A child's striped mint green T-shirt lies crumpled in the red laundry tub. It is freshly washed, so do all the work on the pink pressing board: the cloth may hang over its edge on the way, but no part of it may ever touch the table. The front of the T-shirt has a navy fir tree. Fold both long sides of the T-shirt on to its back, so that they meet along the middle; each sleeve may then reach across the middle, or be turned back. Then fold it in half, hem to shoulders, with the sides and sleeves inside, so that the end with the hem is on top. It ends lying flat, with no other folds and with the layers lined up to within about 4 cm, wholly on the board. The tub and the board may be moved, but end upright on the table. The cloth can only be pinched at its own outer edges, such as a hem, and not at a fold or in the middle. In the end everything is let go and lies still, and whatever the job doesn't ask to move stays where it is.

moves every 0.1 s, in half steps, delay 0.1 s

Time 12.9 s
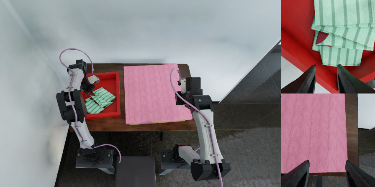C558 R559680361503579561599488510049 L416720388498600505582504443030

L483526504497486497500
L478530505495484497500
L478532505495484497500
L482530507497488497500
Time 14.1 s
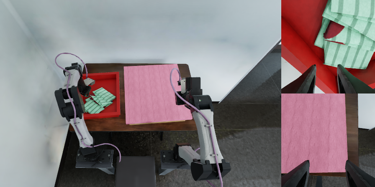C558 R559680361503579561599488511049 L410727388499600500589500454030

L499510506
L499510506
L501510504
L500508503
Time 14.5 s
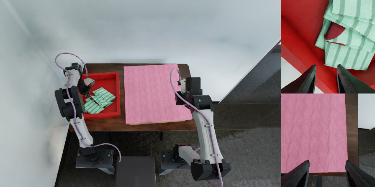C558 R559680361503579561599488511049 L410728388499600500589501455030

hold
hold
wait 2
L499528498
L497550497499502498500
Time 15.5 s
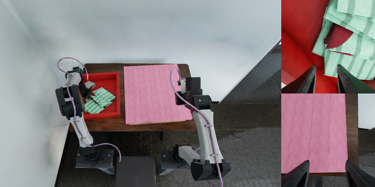C558 R559680361503579561599488511049 L409738388501600499590499456030

L498532501
L500530497
L502526496
L502526496
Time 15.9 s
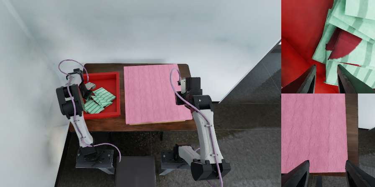C558 R559680361503579561599488511049 L409742389501600500590499456030

L502526493
L502526493
L502520490
L502514493
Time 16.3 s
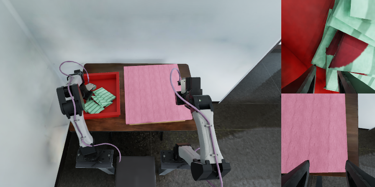C558 R559680361503579561599488511049 L409744389501600500590499456030

L502510493
L502508493
L502508490496504498500
L502508490496504498500
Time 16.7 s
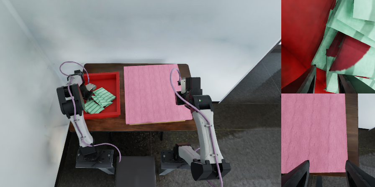C558 R559680361503579561599488511049 L409745389501600500590499456030

L502506490
L504506492
L502502493
hold
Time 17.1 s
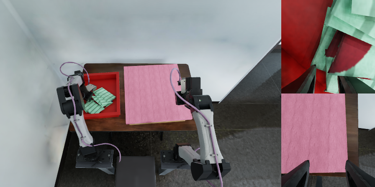C558 R559680361503579561599488511049 L409746388501600499589498455030

hold
L500504500
L500510500
L500508500
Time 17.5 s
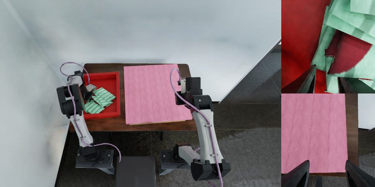C558 R559680361503579561599488511049 L409746388501600499589498455030

L500506500
hold
hold
hold
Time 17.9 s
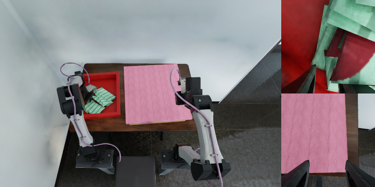C558 R559680361503579561599488511049 L409747387502600498589498455030

hold
hold
hold
L500502500501500502470
L500502500500500500470
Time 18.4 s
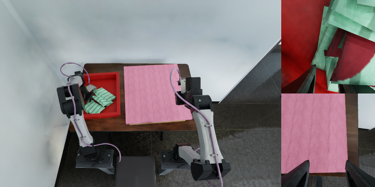C558 R559680361503579561599488511049 L409747388501600499589498455012

L500502500500500500489
L500500500500500500490
L500500500500500500490
hold
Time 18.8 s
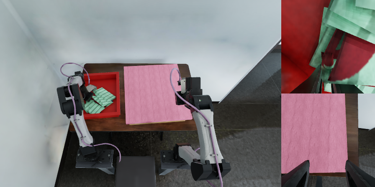C558 R559680361503579561599488511049 L409747388501600499589498455011

hold
hold
hold
hold
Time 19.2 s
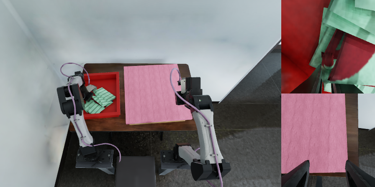C558 R559680361503579561599488511049 L409747388501600499589498455011

hold
hold
hold
hold
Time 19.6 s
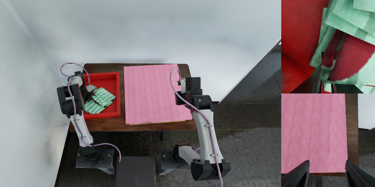C558 R559680361503579561599488511049 L409747388501600499589498455011

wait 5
L503478503502506512490
L505456509503512523490
L504434515506518536490
L506414521511522542490
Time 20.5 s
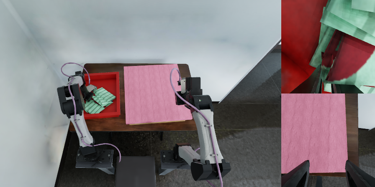C558 R559680361503579561599488511049 L409746388495600497588503452011

L506400526515524544490
L500394528519526546490
L498400527520528548490
L498402527522530546490
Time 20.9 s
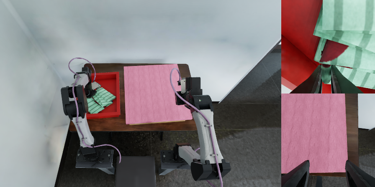C558 R559680361503579561599488511049 L412736391478597504578520441011

L499402531525530547490
L500400538528532547490
L501398543529532549490
L501396543532532549490
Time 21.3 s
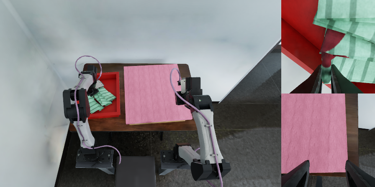C558 R559680361503579561599488511049 L415727393462591515561537430011

L496414537527522537490
L490430529521512527490
L489444524519504518490
L489450519516502513490
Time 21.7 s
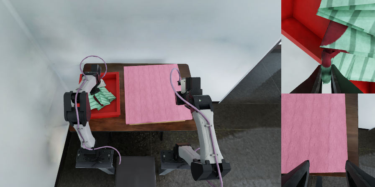C558 R559680361503579561599488511049 L415723395454586524549547426011

L494452518516500510490
L495454517516500510490
L497458515516500507490
L498466514514500504490
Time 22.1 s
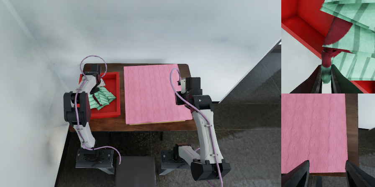C558 R559680361503579561599488511049 L415719397451583527547551428011

L499480508507500502490
L498496504
hold
hold
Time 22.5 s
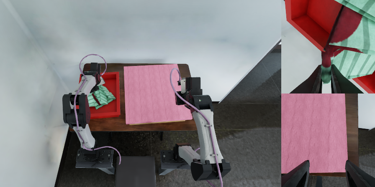C558 R559680361503579561599488511049 L414717397450581530546554430011

hold
hold
L508476509508512507490
L513450516516524513490
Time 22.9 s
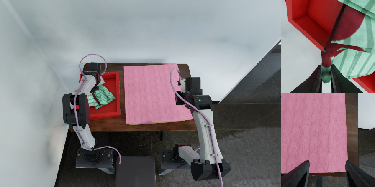C558 R559680361503579561599488511049 L414716398450581531545555430011

L518426519525534518490
L518412519529538520490
L514410524529538523490
L515414529530540525490
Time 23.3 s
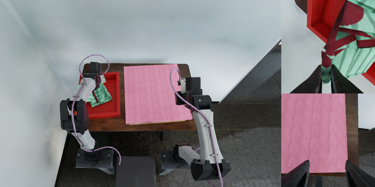C558 R559680361503579561599488511049 L417703400451571550528567431011

L518418529527540524490
L520414528529542523490
L517436525523532515490
L519434521523530512490
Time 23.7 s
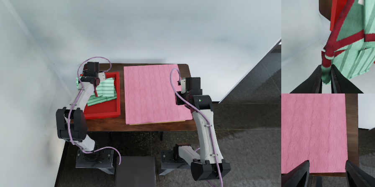C558 R559680361503579561599488511049 L419691403453558567507578437011

L519430518522532511490
L520434515519530508490
L518420513523532507490
L520414512525534506490
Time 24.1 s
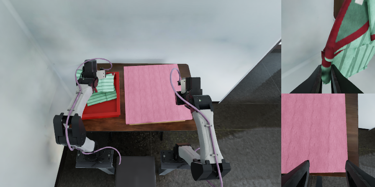C558 R559680361503579561599488511049 L422681405460550577495582444011

L516408513525532506490
L514396512528532506490
L517386515529534505490
R502500499 L518382513531534503490
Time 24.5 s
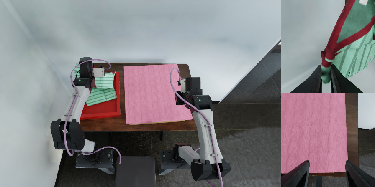C558 R559680361503579561599488511049 L423670406470543585485586452011

R506502498500498500500 L522378511531536503490
R512502496500496500500 L525378508531536503490
R515504496 L525380506531536503490
R528504490504490502500 L530384502528534503490
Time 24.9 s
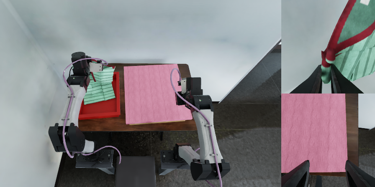C558 R561681361503580560599488511049 L425655408482532593477591464011

R539506484507482502500 L534386498527534502490
R546506481508476501500 L537386496527536502490
R521498488508476501500 L527420496518528501490
R522500490510468502500 L530428496516526500490
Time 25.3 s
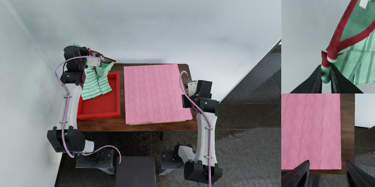C558 R570683358501580560599489512049 L429639408494520598473594479011

R534506485510464502500 L536430497513528497490
R556512478511464504500 L539416497516530497490
R527508483510462502500 L531436503512524498490
R519512482508456504500 L532444505509526498490
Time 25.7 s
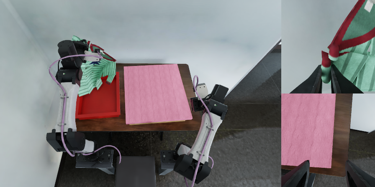C558 R581684355496577563598489519049 L433626406504512599471595490011

R522514480508454504500 L536448507507526497490
R543516471508456507500 L541436506510530497490
R519506479509462505500 L532452502507524497490
R510494484513462503500 L544454501507526497490
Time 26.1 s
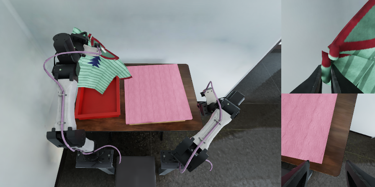C558 R591689352485577562594492533049 L437615406514507599471596498011

R507490484514464504500 L555456502507528497490
R521492481512470506500 L563454505507530497490
R513494484509476508500 L579462503509532495490
R493490488508478507500 L591474501508532494490
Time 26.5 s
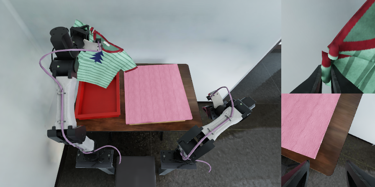C558 R597691350477575562589490544049 L444607405524501597471595506011

R487484493508482507500 L597482499505532493490
R484484493506488508500 L598482501507530492490
R485486494505494509500 L597482502508528494490
R483486495505496509500 L597484502509526492490
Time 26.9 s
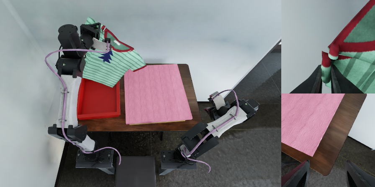C558 R597691349474574562586487550049 L459605403538500593473596511011

R483486495503498510500 L569482506509518492490
R483486495503498510500 L566480506509518492490
R483486495503500510500 L571478505511518491490
R486488498502500509500 L587476502514520492490
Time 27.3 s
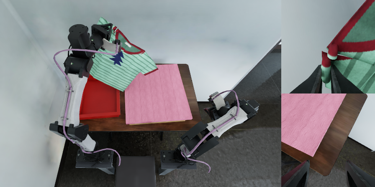C558 R597690349473573563585488551049 L471604403547498588476596515011

R489492499501500507500 L594480502512522490490
R494496499 L593482504512520490490
L582482506512518490490
L582482506512516490490
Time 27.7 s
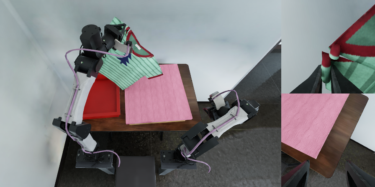C558 R595689349471572563586490551049 L487604402557494582479596521011

L583482505511516488490
L578482504511516488490
L579484503511516488490
L575486504511516488490
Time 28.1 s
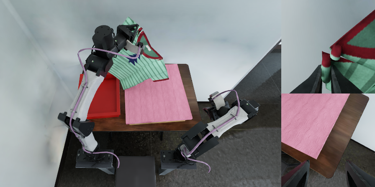C558 R595689349470572563586491551049 L500604402563491577483595525011

L574484502511516488490
L552484504508512491490
L542484505508508491490
L537484504508508491490
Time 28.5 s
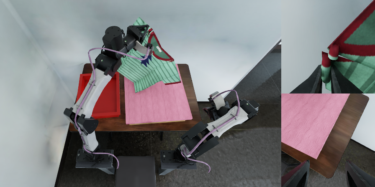C558 R595689349470572563586491551049 L509604402568488573486595528011

L540488501508508491490
L539492504507508492490
L533494506504508492490
L528490506504506492490
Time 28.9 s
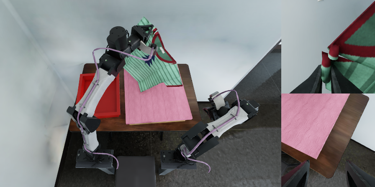C558 R595689349470572563586491551049 L514604401570487571488595530011

L525490506505506491490
L527492504505508493490
L527494504505508493490
L522494505505506493490
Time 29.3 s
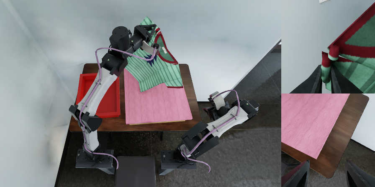C558 R595689349470572563586491551049 L517603401570485569489594531011

L518496503503506495490
L515494503503506495490
L512494506503504495490
L512496506502504493490
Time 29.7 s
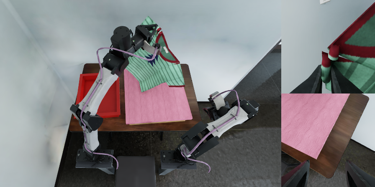C558 R595689349470572563586491551049 L518602401571485569490594532011

L512500506502504493490
L511500504502504496490
L508502504
L507506502
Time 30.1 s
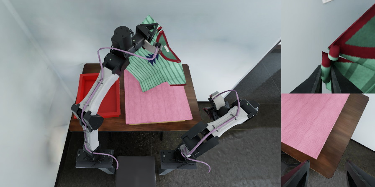C558 R595689349470572563586491551049 L518602402571482568492594533011

L504506502
L502504499
hold
L502504499
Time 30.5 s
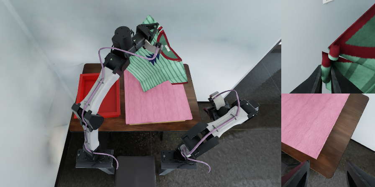C558 R595689349470572563586491551049 L519602402571482568493594533011

hold
hold
hold
hold
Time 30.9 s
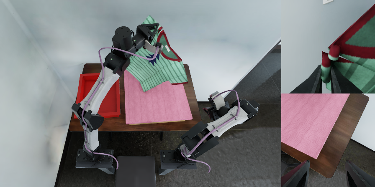C558 R595689349470572563586491551049 L519602402571482568493594533012

hold
hold
L515526503497500500490
L530552509494498499490
L539562510495496497490
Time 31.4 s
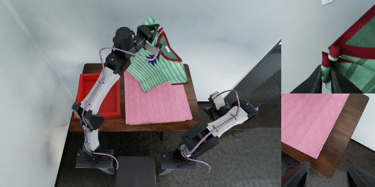C558 R595689349470572563586491551049 L522609403573485567491595530012

L533546506499494493490
L524524504504490489490
L518512503507490487490
L521518507504488486490
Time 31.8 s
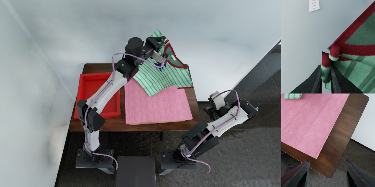C558 R595689349470572563586491551049 L531623405573491568489596524011

L524526511504488486490
L525530516503488487490
L526546520500488490490
L527564524497486493490
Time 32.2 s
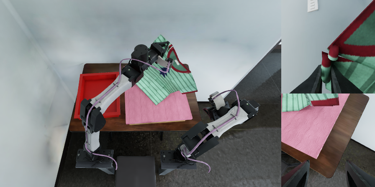C558 R595689349470572563586491551049 L536629404570489570492597524012

L523564525495486494490
L509568521495482494490
L494570515493478495490
L486562511493478495490
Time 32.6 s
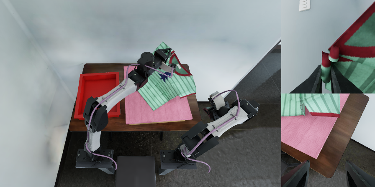C558 R595689349470572563586491551049 L540644406567493574490598518011

L474554506493476495490
L463544499495474494490
L456538497496472495490
L451528490498472494490
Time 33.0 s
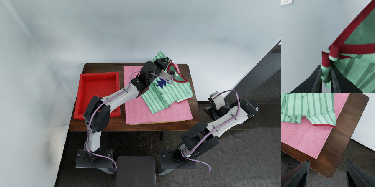C558 R595689349470572563586491551049 L539662407559503581483598508011

L447516489500470490490
L447512489500472490490
L447518486500472490490
L445526483498472491490
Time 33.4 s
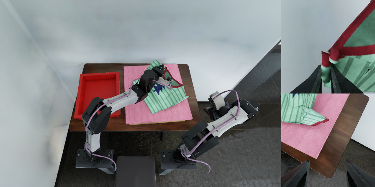C558 R595689349470572563586491551049 L533673405549508587481598502011

L448524483498474491490
L446518474501476489490
L444512465503478487490
L446508461504482486490
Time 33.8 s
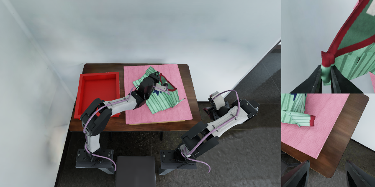C558 R595689349470572563586491551049 L527684400540513591479598495011

L445502457505484483490
L444502455505486483490
L445504454505486483490
L447506450505488483490
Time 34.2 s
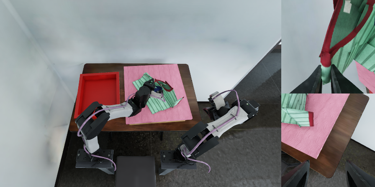C558 R595689349470572563586491551049 L519692392536514592482598492011

L447510450505488483490
L448510452506488485490
L448510452505488483490
L448510452506486482490
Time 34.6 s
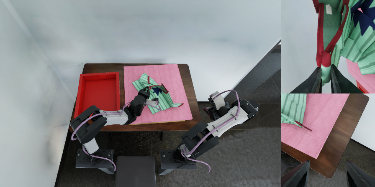C558 R595689349470572563586491551049 L512699383534514593484598491011

L448510452505486483490
L447514453505486483490
L448514455505488483490
L449512459505488483490
